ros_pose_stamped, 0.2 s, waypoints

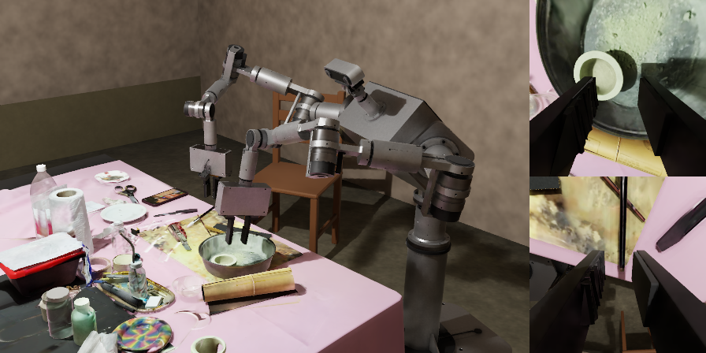R 649 -395 78, 1 -1 -100, 64 -77 1, 25. L 701 12 99, 17 -1 -98, -98 0 -17, 36. Base. Camera 1219 1515 866, -35 -87 -34, -93 37 0
right_pose: {position: {x: 0.6487, y: -0.3954, z: 0.0778}, orientation: {x: 0.941, y: 0.337, z: 0.003, w: 0.004}}
right_gripper: {position: 0.0247}
left_pose: {position: {x: 0.7013, y: 0.0120, z: 0.0989}, orientation: {x: -0.705, y: 0.704, z: -0.064, w: 0.059}}
left_gripper: {position: 0.0364}
base: {forward: 0.0000, left: 0.0000, turn_left: 0.000}

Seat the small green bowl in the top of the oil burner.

right_pose: {position: {x: 0.6496, y: -0.3954, z: 0.0786}, orientation: {x: 0.941, y: 0.339, z: 0.005, w: 0.005}}
right_gripper: {position: 0.0253}
left_pose: {position: {x: 0.7080, y: 0.0137, z: 0.0710}, orientation: {x: -0.706, y: 0.702, z: -0.067, w: 0.059}}
left_gripper: {position: 0.0352}
base: {forward: -0.0006, left: -0.0007, turn_left: 0.000}
